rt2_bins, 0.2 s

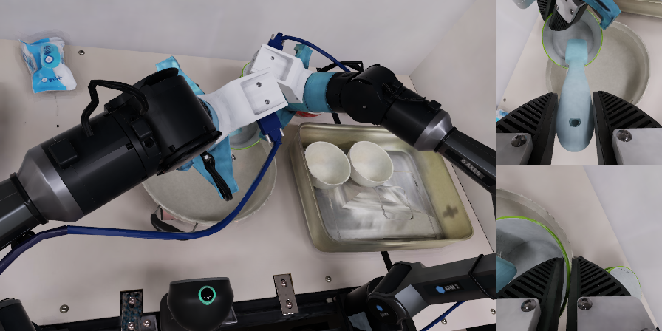R 353 -61 215, 59 38 -71, 80 -41 44, 6. L 210 49 293, 53 -38 -76, -83 -42 -36, 30. Camera -107 193 734, 48 -35 -80, -18 -94 30

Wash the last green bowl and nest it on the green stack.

0 128 128 128 128 128 128 255 132 123 124 128 128 128 255
